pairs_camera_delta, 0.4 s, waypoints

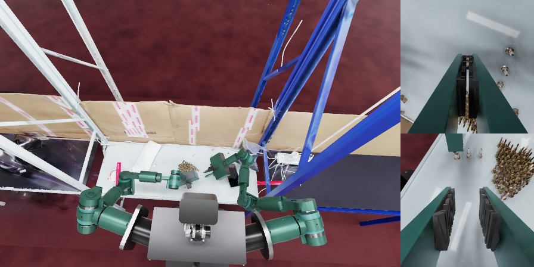R 42 268 1461, -68 50 54, -27 -85 46, 23. L -63 323 1461, 24 38 89, -92 37 9, 3. Camera 1517, 1 -46 -89

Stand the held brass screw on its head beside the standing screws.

R: position x=+0 y=+0 z=+0 grip=-1 | L: position x=-3 y=+19 z=+27 rotation rx=-4.5 ry=-12.2 rz=+6.2 grip=-2
